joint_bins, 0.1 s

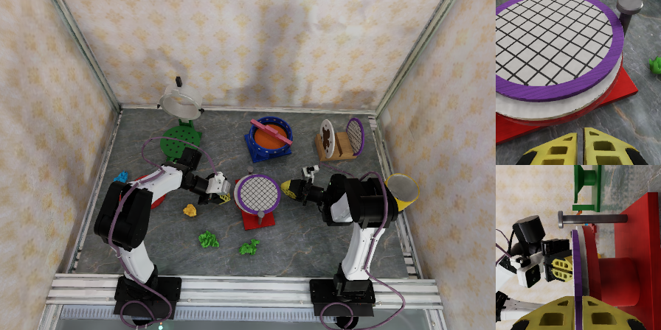R joints 2 119 30 77 -72 78, 327 -125 85, 26 96 -7, 0 -7 -100, 0. L joints -14 104 60 -33 53 77, 283 65 76, -12 -81 -58, -99 15 0, 0. Camera -108 11 995, 50 -1 -87, 1 -100 2

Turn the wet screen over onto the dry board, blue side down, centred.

129 128 128 128 128 128 0 128 128 128 128 128 128 0
